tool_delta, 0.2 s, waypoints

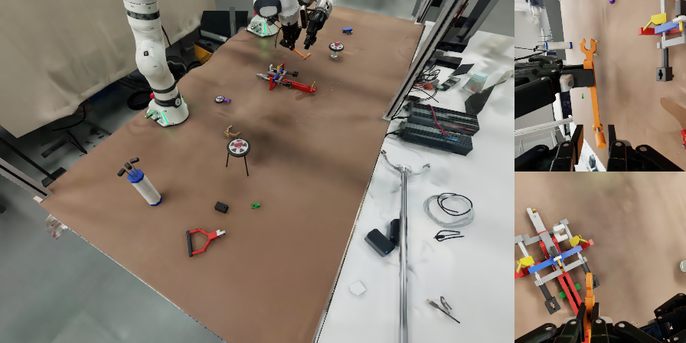R 165 619 1189, 19 91 37, 72 -39 58, 10. L 240 611 1195, -42 44 -79, 27 89 36, 29. Camera 852, -1 82 57, 100 2 0

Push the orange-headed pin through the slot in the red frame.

R502499500500500537491 L506496473494501529499
